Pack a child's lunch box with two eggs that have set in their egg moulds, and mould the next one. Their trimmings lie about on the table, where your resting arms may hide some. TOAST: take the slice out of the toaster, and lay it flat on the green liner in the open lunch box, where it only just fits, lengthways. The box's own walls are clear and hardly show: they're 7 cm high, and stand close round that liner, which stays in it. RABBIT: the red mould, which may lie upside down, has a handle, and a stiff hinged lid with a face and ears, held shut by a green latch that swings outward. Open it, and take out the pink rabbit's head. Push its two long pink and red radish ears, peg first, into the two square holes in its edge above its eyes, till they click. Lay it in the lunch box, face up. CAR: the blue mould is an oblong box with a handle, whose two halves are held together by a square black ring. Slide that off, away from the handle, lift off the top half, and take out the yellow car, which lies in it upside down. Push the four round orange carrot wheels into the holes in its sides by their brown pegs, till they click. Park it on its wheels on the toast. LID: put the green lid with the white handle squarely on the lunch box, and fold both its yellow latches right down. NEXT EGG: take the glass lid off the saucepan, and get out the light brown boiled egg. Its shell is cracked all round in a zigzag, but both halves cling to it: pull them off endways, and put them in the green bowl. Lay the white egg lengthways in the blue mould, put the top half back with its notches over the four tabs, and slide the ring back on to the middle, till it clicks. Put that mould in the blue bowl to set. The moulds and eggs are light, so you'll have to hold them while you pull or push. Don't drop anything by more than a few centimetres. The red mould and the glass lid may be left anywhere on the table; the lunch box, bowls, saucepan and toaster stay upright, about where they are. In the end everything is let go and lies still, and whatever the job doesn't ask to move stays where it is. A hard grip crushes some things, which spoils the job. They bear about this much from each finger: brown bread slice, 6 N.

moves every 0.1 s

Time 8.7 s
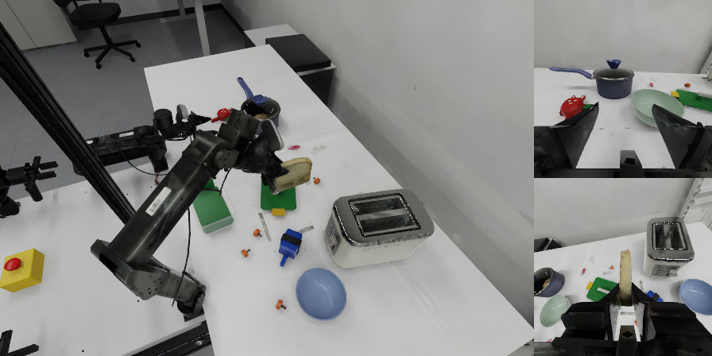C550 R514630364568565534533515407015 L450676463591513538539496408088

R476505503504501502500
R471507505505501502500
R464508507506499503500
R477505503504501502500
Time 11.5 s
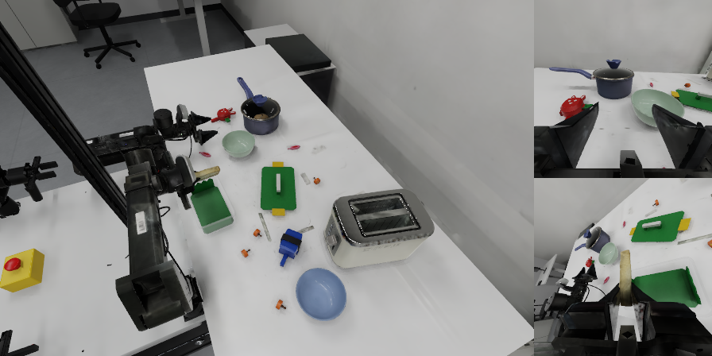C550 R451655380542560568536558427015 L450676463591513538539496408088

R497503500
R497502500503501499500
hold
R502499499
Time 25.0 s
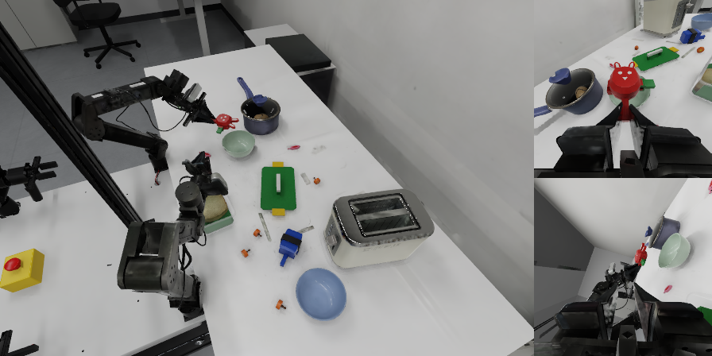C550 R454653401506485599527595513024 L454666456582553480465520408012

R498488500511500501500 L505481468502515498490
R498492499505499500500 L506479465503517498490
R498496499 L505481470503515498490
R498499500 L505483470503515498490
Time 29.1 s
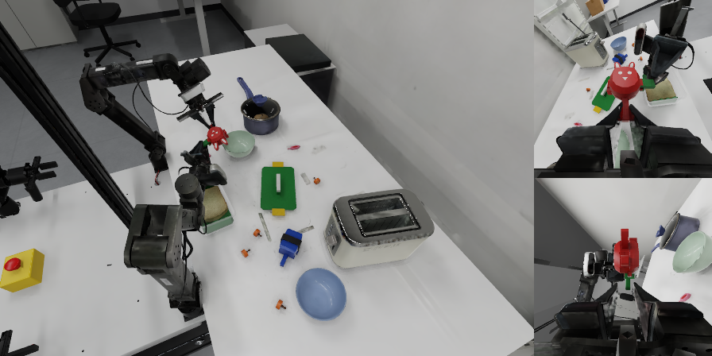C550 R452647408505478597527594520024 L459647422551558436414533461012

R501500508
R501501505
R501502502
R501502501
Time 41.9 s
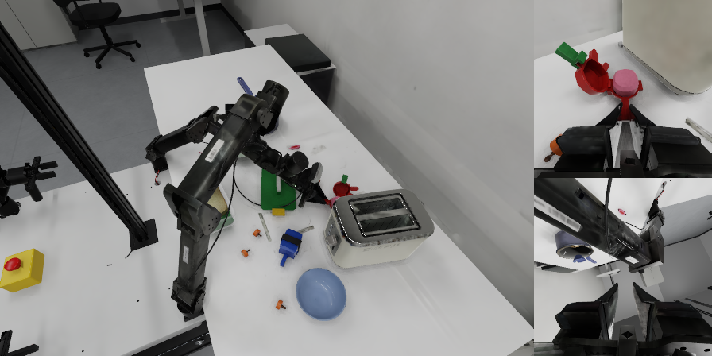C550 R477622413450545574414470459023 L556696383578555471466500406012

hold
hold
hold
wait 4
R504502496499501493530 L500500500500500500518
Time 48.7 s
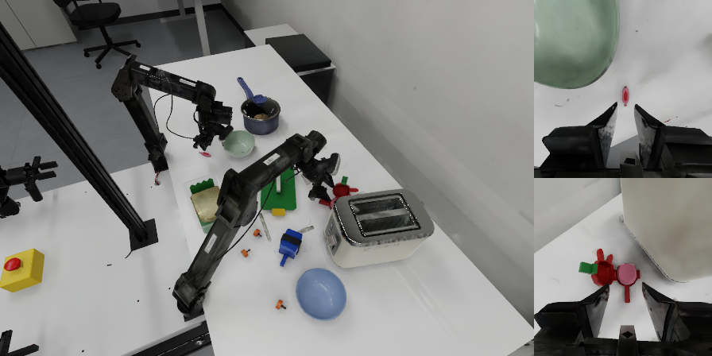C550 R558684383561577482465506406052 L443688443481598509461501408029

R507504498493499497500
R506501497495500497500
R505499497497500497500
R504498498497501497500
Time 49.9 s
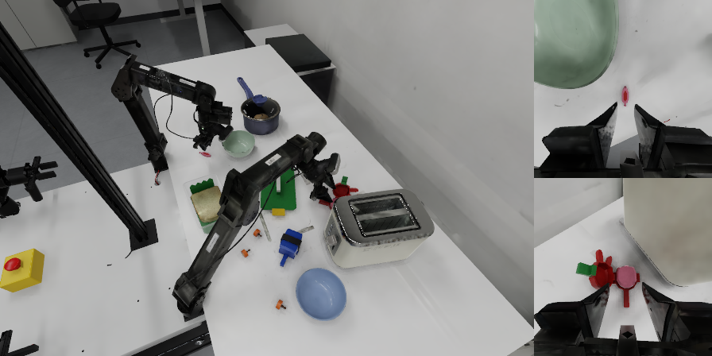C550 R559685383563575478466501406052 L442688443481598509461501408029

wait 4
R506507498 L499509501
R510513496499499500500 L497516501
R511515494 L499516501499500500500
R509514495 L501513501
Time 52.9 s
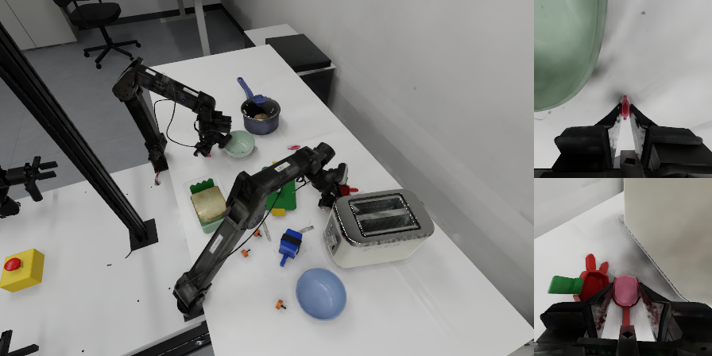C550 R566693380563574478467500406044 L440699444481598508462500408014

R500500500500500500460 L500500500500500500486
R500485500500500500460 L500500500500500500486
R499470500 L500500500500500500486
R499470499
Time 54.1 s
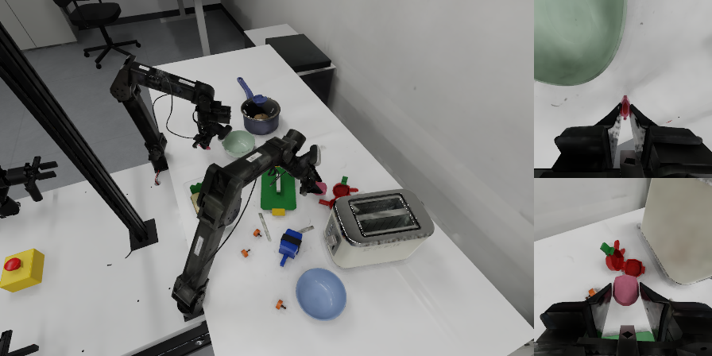C550 R548681389573567491490497401044 L442689446482598507463500407014

R468487517498492493490 L507481529500497498490
R478488514500494494490 L503488519
R480489511500496494490 L507488519499498499490
R477489510499496494490 L513486522498497499490
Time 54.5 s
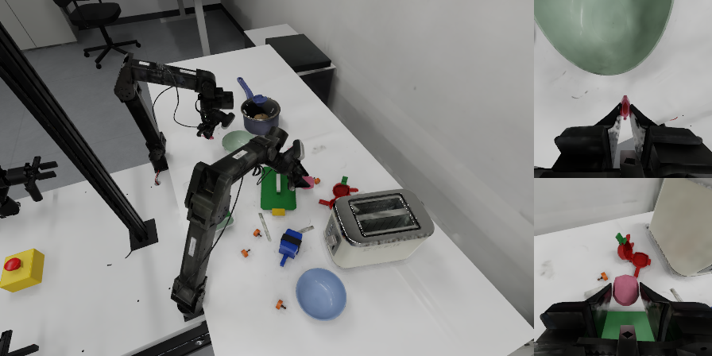C550 R538679394577564496500495400044 L445683456485599506468501405014

R469488516499494494490 L517483528498495497490
R477490513500495495490 L510488518498497498490
R479490510500496494490 L515488512498497498490
R476490511500496494490 L523486509498496498490
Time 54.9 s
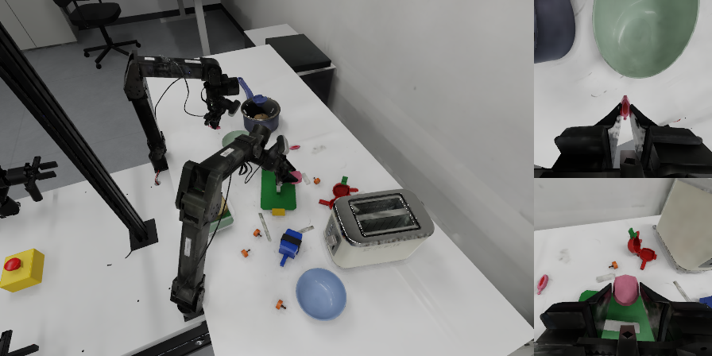C550 R527678400580560502508493401044 L452678464488599505472501404014

R468489516500493494490 L530484512498494496490
R477490512501495495490 L519489507498495498490
R479490510500496494490 L520491499497494498490
R476490511499496494490 L527491492497493497490
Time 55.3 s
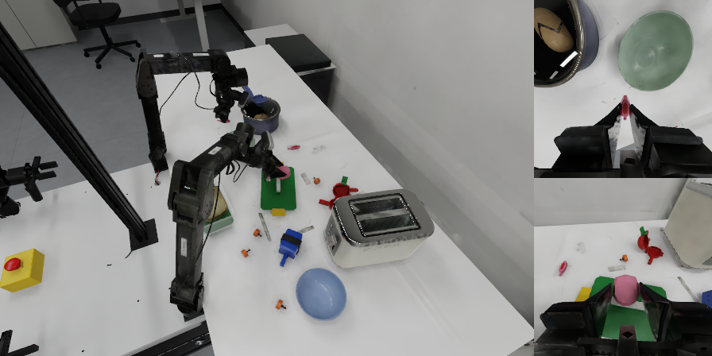C550 R517677405582557508516491402044 L462673466493600503478501402015

R467491516499494494490 L535489490497492495490
R477493511500496495490 L523493492497493497490
R479494509500496495490 L522495488497493498490
R476494511499495494490 L526495482498493498490
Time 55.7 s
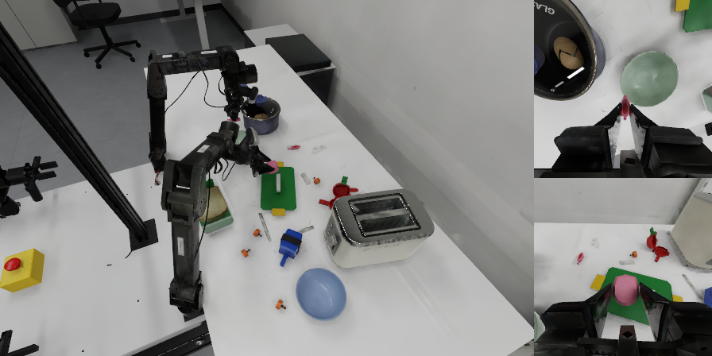C550 R506676410583554514524489404044 L473670463498600501486500401015

R468494516499493494490 L533495477497493496490
R477495512500495495490 L521497483497494498490
R479495511500495494490 L520498483498493498490
R476494513499493493490 L523498478498493498490
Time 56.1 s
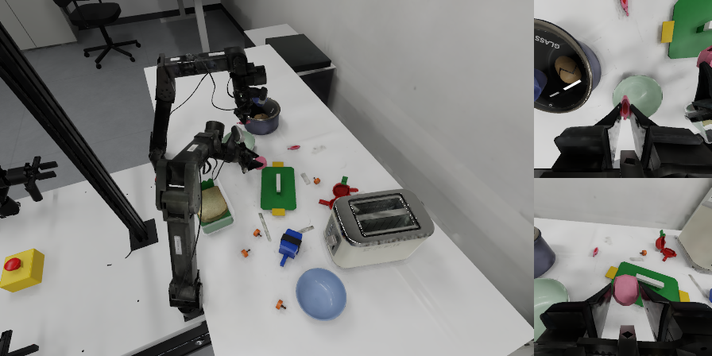C550 R496676416584550521532486406044 L483668457503600499492499400015

R467496517499491493490 L529499472498493496490
R476496512499493495490 L520500479498494498490
R483497509499494494490 L518501480498493498490
R484499509499492492490 L521501476498492497490
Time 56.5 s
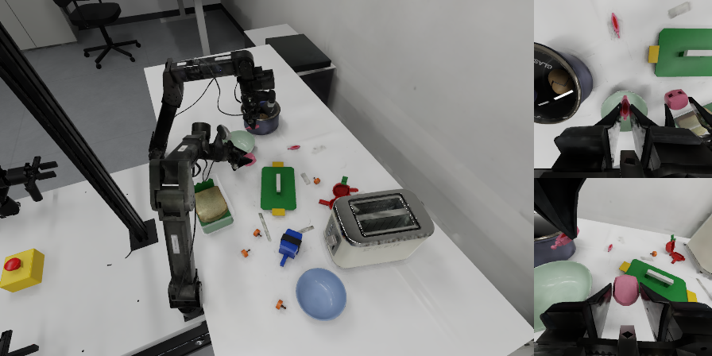C550 R486678421584546529542481411044 L492667449507600497499497400015

R479500512499490492490 L525501469497492496490
R483497510500492494490 L519501477498494497490
R494493505502497496490 L517503477498493496490
R502493500502501497490 L517504473498491495490
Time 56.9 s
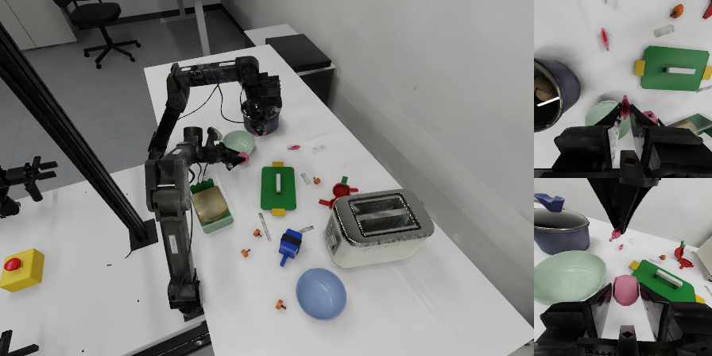C550 R480679424582543537550477416044 L498667439512599495506495400015

R503492499502502498490 L519505469498490494490
R502492499 L515505476498492496490
R502493499 L504507484498490495490
R502493499 L496508488498489494490
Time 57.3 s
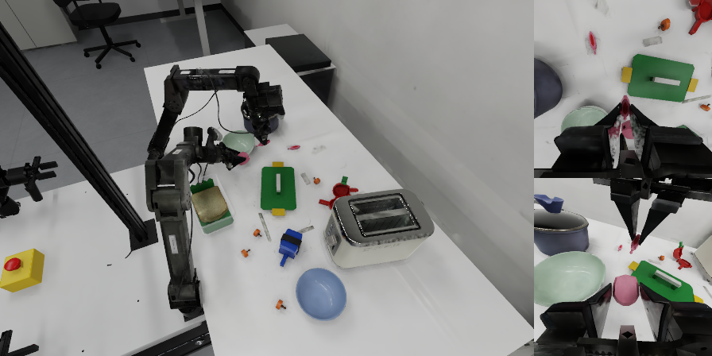C550 R481679423583542536549477416044 L501670430517598494516491402015

R501494500 L495504488498490493490
R501495500 L498501490498491492490
R500496500 L500502494499493495490
L499502497500496497490
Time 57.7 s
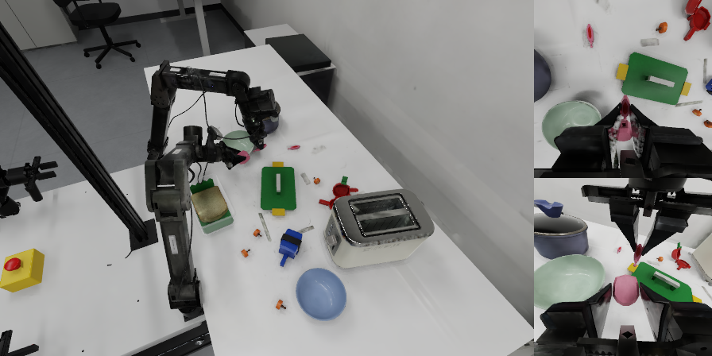C550 R481678424584541536548478415044 L498672426523597493523487404015

L498502499501497498490
L496502499
L496501499
L495502499
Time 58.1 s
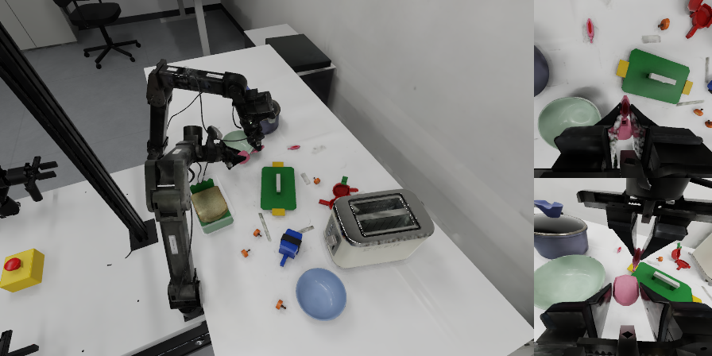C550 R481678423584541536548478415044 L496673425524597493525487404015

L498501500
hold
L502499501
L502499501
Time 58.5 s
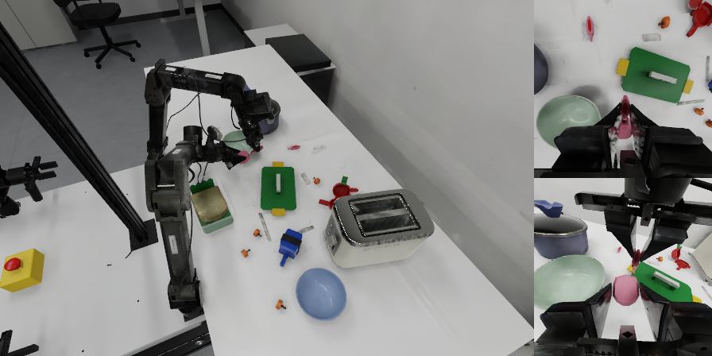C550 R481677423584541536548478415044 L495673425524597493525487404015

L502499501
hold
hold
hold
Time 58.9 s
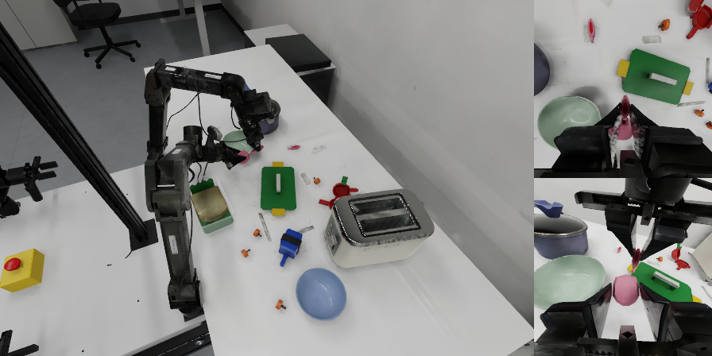C550 R481677423584541536548478415044 L496673425525597494525488404015

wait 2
L497502500501499498490
L495503500502498496490
L495502499501498496490
L496502499501499497490
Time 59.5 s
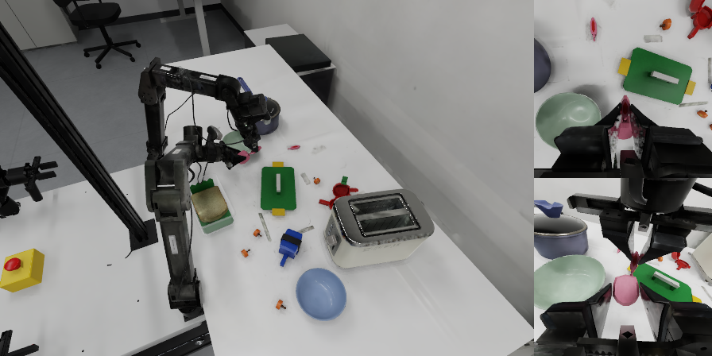C550 R481677423584541536548478415044 L493674425528596496526489404015

L495503499
L494503498
L496502498
L495503498
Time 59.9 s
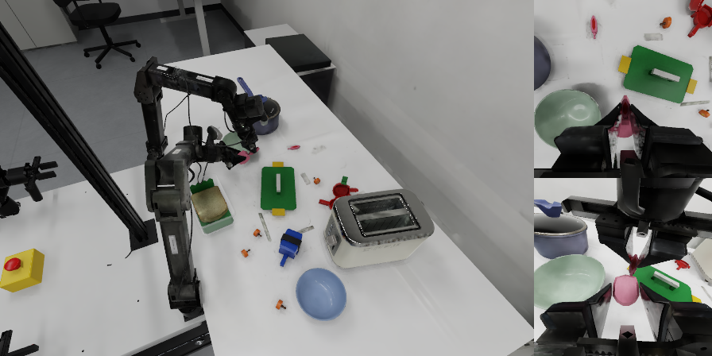C550 R481678423584541536548478415044 L492675425530595497526489404015

L493505498
L492505497
L496503498
L499501499
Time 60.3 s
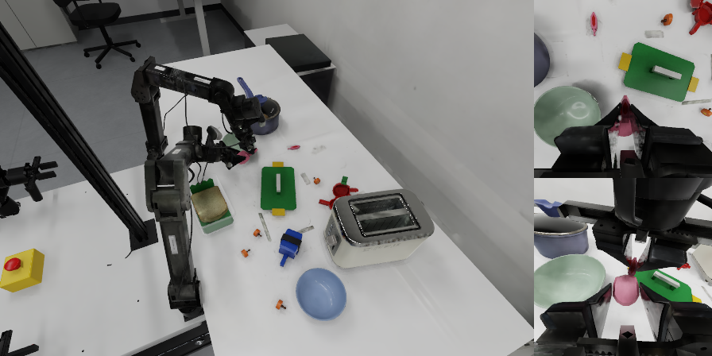C550 R481678423584541536548478415044 L490676424530595497526489404015

L499501499
L498501499
L498502499
L499502499
L499502499
L499502499
L499501500
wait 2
L499501499500500500516
L499501499500500500516
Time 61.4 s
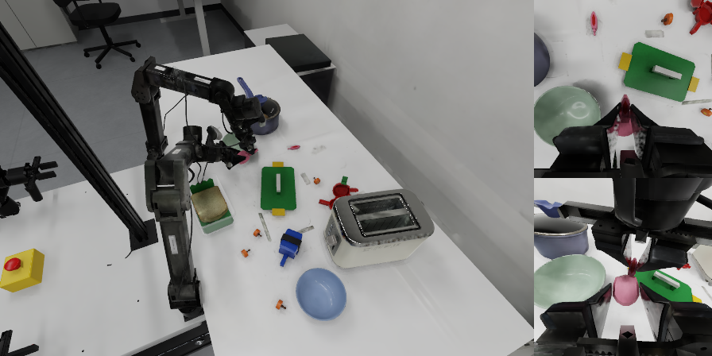C550 R481677424584541536548478415044 L490676424529596497526489404022

L500500500500500500513
L503498501
L501492501
L499486501
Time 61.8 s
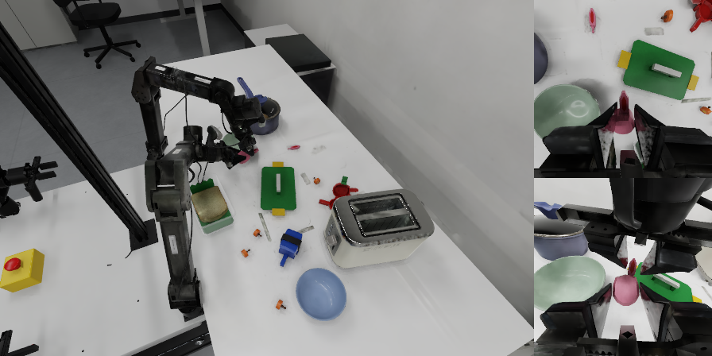C550 R481677424584541536547478415044 L489675424529596497526489404029

L497475504501500498500
L497467506
R500501500504499504490 L510478514503500497500
R501500501508499507490 L523494521505500497500
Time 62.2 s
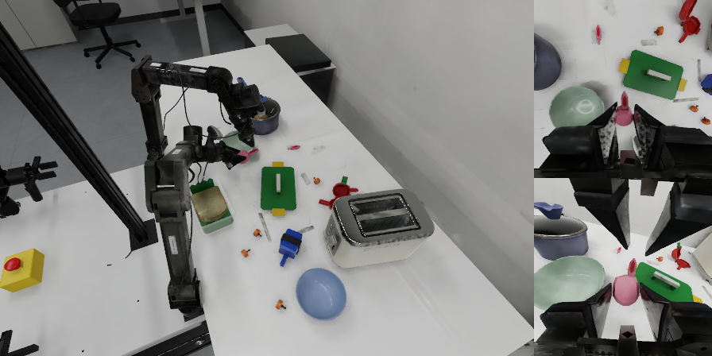C550 R481677423583542537548481414044 L491667426531595498527489404029

R501500502511499509490 L529506523505500497500
R501500502512499510490 L531508523505500496500
R501500503512499511490 L534507522504501495500
R501499503512499510490 L534509522504501496500
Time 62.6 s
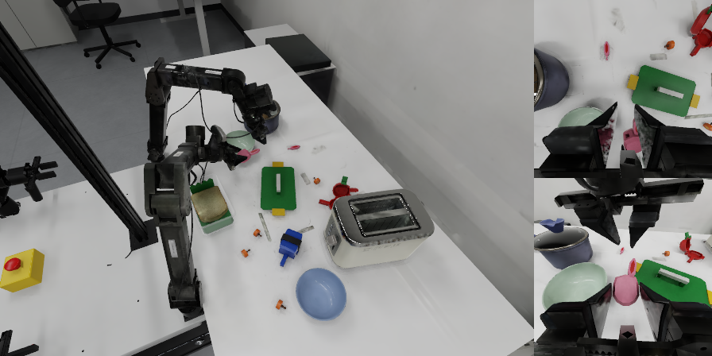C550 R482676423578545544549499413044 L502671434533594502527492404029

R501499503512499510490 L533511522504501496500
R501499503512499510490 L532512522504501496500
R501498504512499510490 L531511521504501496500
R501497503512498510490 L531513521504500496500
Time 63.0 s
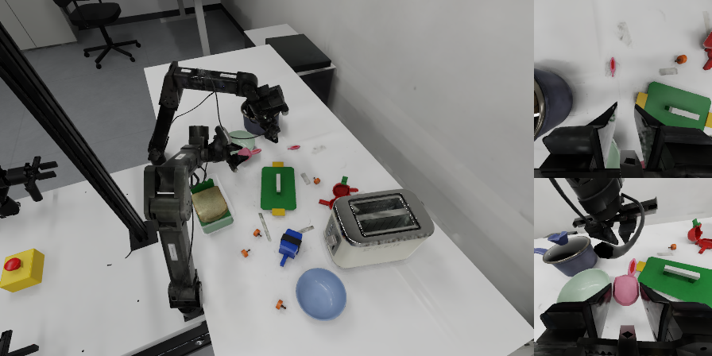C550 R483674424573547550548516414044 L513676442535594504526494404029

R501497503513498511490 L532514521504500496500
R501497504513498510490 L531515521504500496500
R501497504512499510490 L528516520504501496500
R501498504510498509490 L525515516504501496500
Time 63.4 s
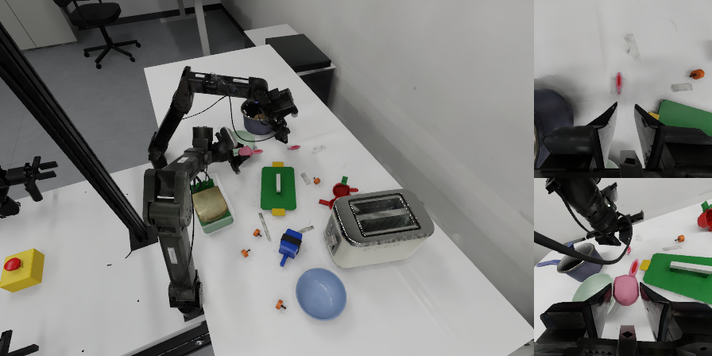C550 R484673424567547557546534418044 L523683448538592507526497404029

R501497503509498507490 L522513514504500496500
R500498503508498506490 L518510512504500496500
R499499503506499505490 L515507510504500497500
R500497503510499508490 L510503507503500497500
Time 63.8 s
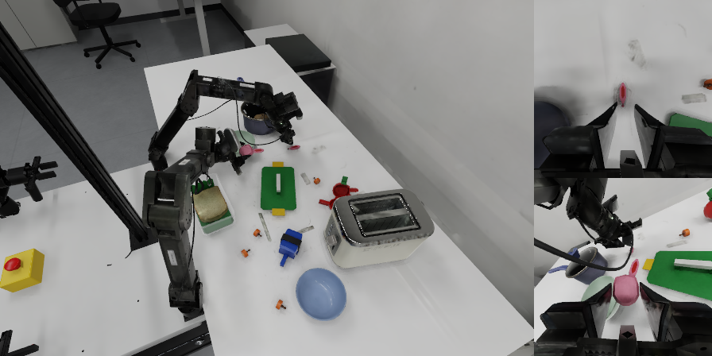C550 R485672424564546561543544421044 L528688452540591510526499404029

R502495503514498512490 L506500504
R503493504518498514490 L504499503
R503492505518498514490 L503498503
R499496505512498509490 L503498503
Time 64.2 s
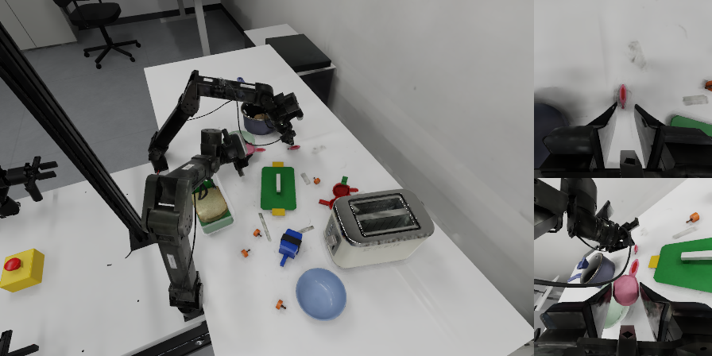C550 R487670425558544569535562430044 L528688452540591510526499404029

R499496504513497509490 L503498503
R500496503515497511490 L502499502
R501494504518498514490
R500492504519498514490
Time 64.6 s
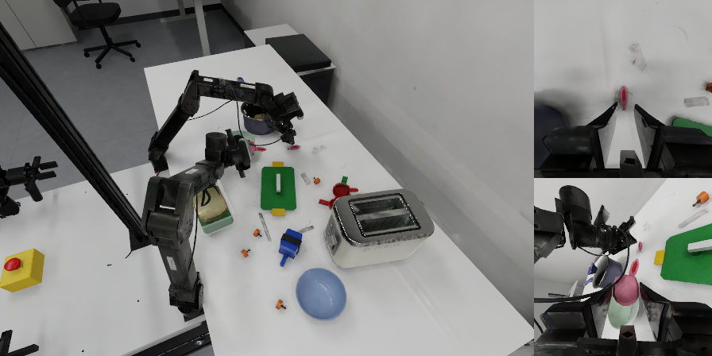C550 R488669425552538577524579444044 L529688452541590511526500404029

R497495504513497509490
R497497503506497504490
R497498503502498501490
R497499502
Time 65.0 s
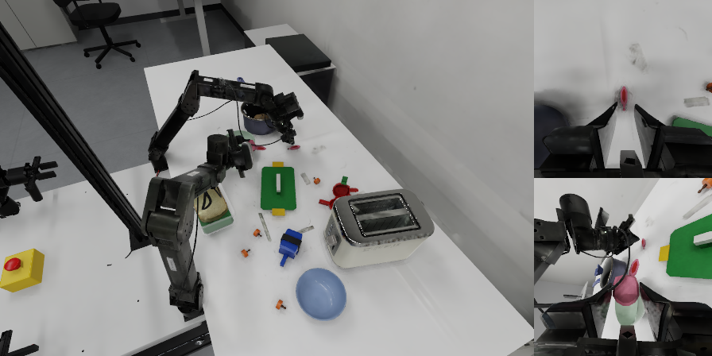C550 R488668426550535580520584450044 L529688452541590511526500404029

R497499502
R498499502
R498499501
R498499501
hold
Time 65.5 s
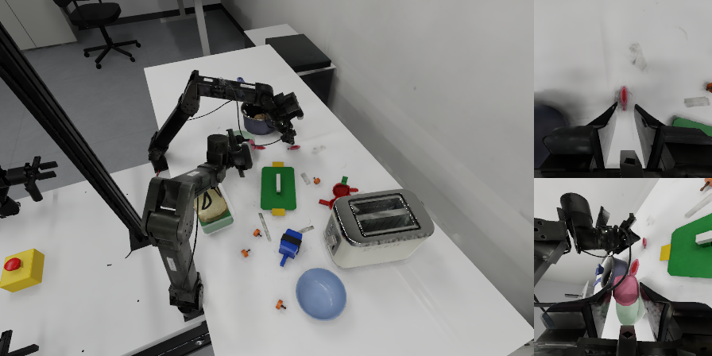C550 R488668426549535580520585451044 L529688452541590511526500404029

hold
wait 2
L504507502
L507514503
L508516503
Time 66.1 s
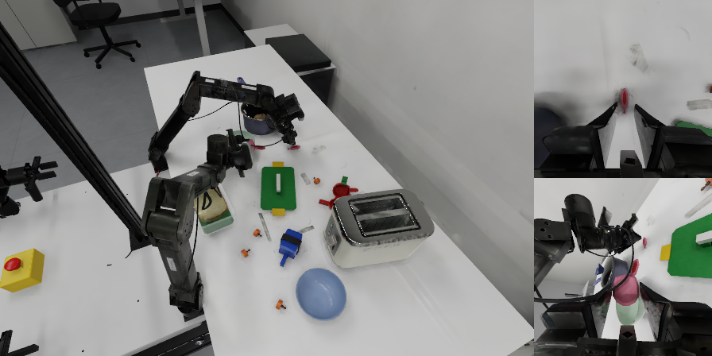C550 R488668426549535580521585451044 L530690453542590511526500404029

L507515502
L506512502
L506510501
L505507501
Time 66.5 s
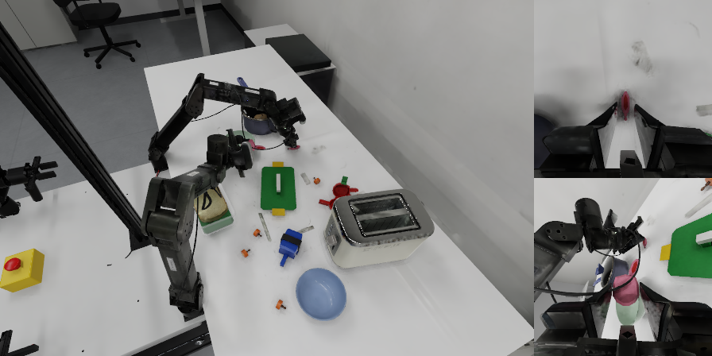C550 R488668426549535580521585451044 L532694454541590512526500404029

L504507500
L504508501
L505509501
L504509500
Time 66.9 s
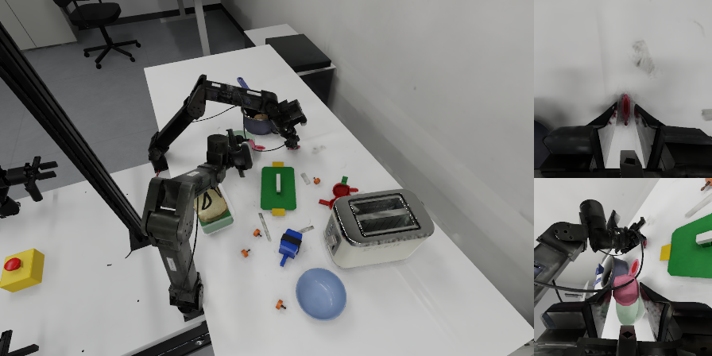C550 R488668426549535580521585451044 L533697454541590512527500404029

L503505499
L502502499
L501502499
L501502499
L501502499
L500502499
L500502499
hold
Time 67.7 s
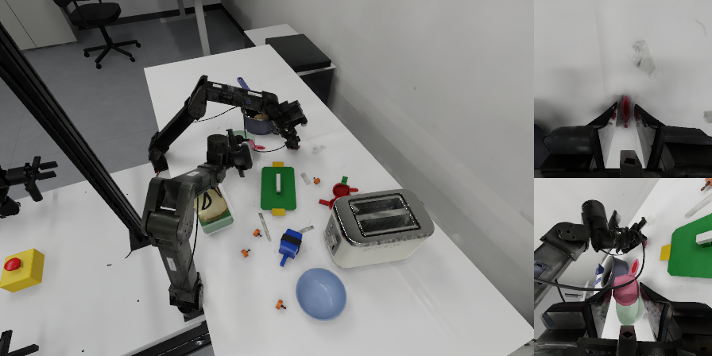C550 R488668426549535580521585451044 L534697454541590512527500404029

hold
hold
hold
hold
R501499501506499505490 L500500500499501500471
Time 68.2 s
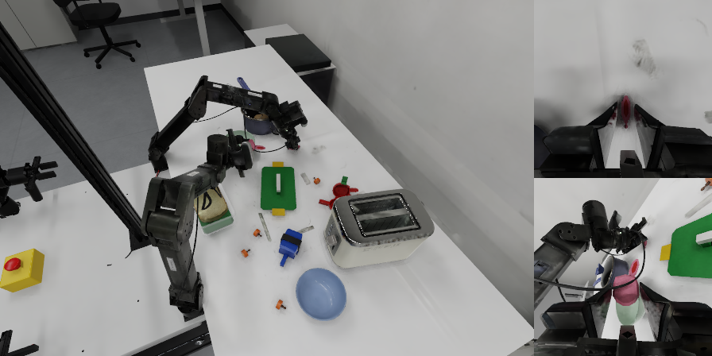C550 R488668426548534581520585452044 L534698454541590511526500404022

R502498501512499510490 L500500500499501500471
R503495501516500513490 L500500500500500501484
R503492502518500513490 L500500500500500501486
R503491502517500513490 L499486499500500501486
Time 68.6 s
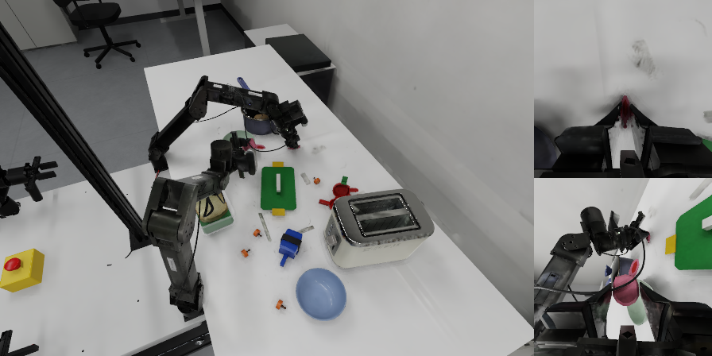C550 R488666426543526586508594468044 L534697454541591511526500403014

R504491502516500512490 L499471499500500500486
R503495502512499510490 L499471499
R503495502512499510490 L494480496493500499490
R504494502514499512490 L491484494486500498490
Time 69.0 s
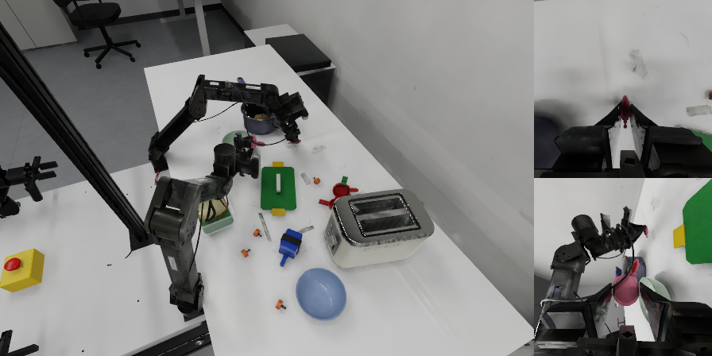C550 R490664426541518590497598482044 L534690454542590509525498403014

R505493502516499513490 L489481491480499496490
R505493501517499514490 L489478489479498494490
R504492501517499514490 L487476484478499493490
R504492501517499514490 L487474481478499493490
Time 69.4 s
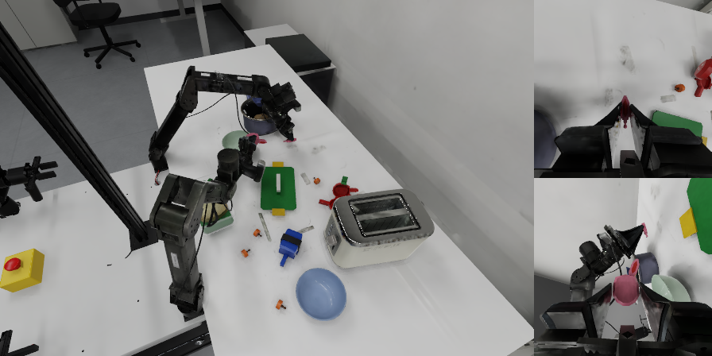C550 R492661427539504592480598504044 L528683450546587484526469408014

R503493501517499514490 L485471481478499493490
R503493501518499514490 L484470481478499493490
R502494501518499514490 L483469481477499493490
R503495500517499514490 L483469481477499493490
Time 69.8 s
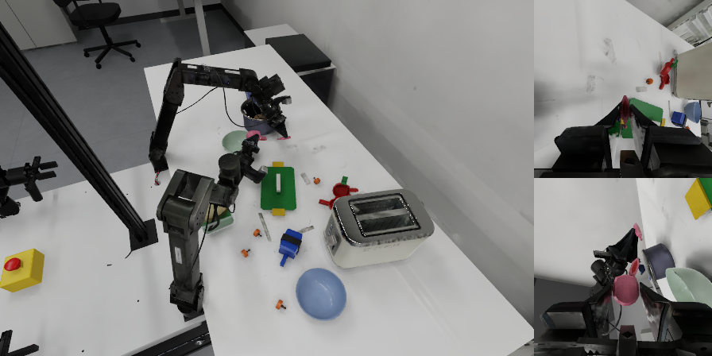C550 R493659427539491592464590524044 L521674443553576462525444421014

R502497500511499509490 L484469481477499493490
R501498500505499505490 L485470482478499493490
L492478488486499494490
L493480490486499494490
